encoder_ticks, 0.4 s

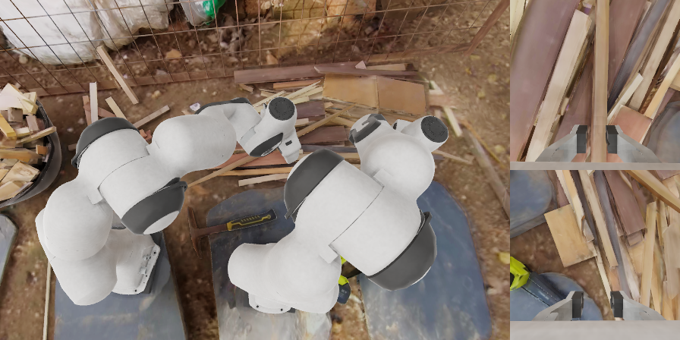R joints -11 12 -28 -140 11 150 -82, 372 -556 180, 0 -1 -100, 98 -17 0, 31. L joints -50 34 3 -113 -3 150 56, 423 -211 115, 4 -4 -100, -82 -57 -1, 20. Camera 80 -170 1098, 22 3 -97, 12 -99 0
1928,2183,1726,452,2169,3759,1110,31,1477,2436,2080,763,2013,3756,2680,20

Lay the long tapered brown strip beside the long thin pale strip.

1928,2183,1726,452,2169,3759,1110,32,1473,2442,2079,791,1989,3766,2709,22
